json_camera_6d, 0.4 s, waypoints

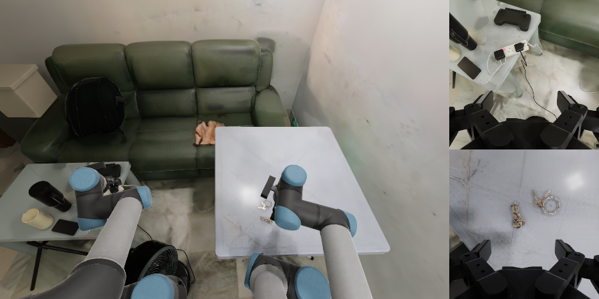R 227 258 877, 0 61 79, 48 -69 54, 85. L -530 175 892, -31 29 90, 88 -28 39, 85. Camera 1259, 0 -62 -78
{"right": {"position": [0.227, 0.258, 0.877], "rotation": [-0.876, -0.378, 0.298, 0.482, -0.693, 0.537], "gripper": 0.085}, "left": {"position": [-0.530, 0.175, 0.892], "rotation": [-0.369, -0.914, 0.170, 0.876, -0.281, 0.392], "gripper": 0.085}}

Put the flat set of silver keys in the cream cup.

{"right": {"position": [0.218, 0.285, 0.893], "rotation": [-0.974, -0.178, 0.140, 0.226, -0.763, 0.605], "gripper": 0.085}, "left": {"position": [-0.659, 0.199, 0.947], "rotation": [-0.652, -0.724, -0.224, 0.540, -0.651, 0.534], "gripper": 0.085}}
